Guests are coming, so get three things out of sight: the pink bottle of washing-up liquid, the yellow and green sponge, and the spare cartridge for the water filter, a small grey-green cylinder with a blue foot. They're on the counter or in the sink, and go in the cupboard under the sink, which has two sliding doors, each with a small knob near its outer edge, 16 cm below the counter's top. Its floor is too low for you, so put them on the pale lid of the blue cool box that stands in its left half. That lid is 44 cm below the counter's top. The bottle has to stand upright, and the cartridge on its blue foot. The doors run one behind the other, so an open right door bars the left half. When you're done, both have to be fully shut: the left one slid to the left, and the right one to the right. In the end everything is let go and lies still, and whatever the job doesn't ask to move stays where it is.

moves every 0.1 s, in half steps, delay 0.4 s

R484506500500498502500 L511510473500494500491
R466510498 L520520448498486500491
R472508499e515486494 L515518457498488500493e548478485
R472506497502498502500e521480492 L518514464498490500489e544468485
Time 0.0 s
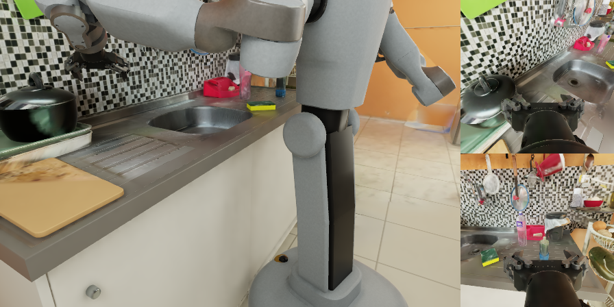C521 R607528628412526541542499591102e675544515 L415530453478557579597504525102e519501374

R468516496500496502500 L524522448498488500490
R461514493 L526526437498484498493
R460510495502496502500 L527526441498486498489
R458510495502496504500 L527526441498486500490e561482497
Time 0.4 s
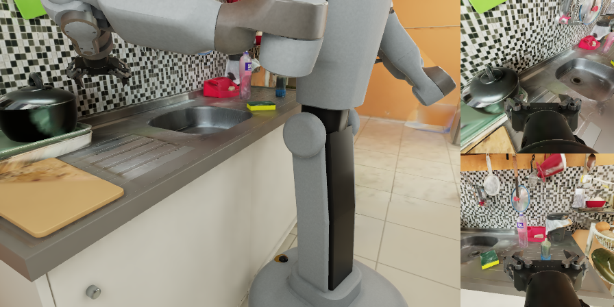C521 R603530629412524541542499591102e675544515 L418533445471558576595504532091e528501373

R458512497e500500504 L528528437498484500493e561478497
R470508499e508494503 L521520460498490498500
R468510494500496500500 L521520462500492498490
R461512493500496502500 L524524450500490500490
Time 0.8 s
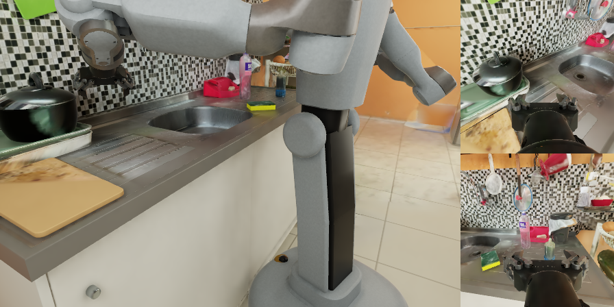C521 R595533628410522538539500592102e675544515 L423538432463558572590504543077e539500372

R452512494 L530532433498484498493
R468508496 L519520456498490498500e534486502
R468508494502498502500 L519520458498490498490e530484501
R462510496 L524526448500488498490
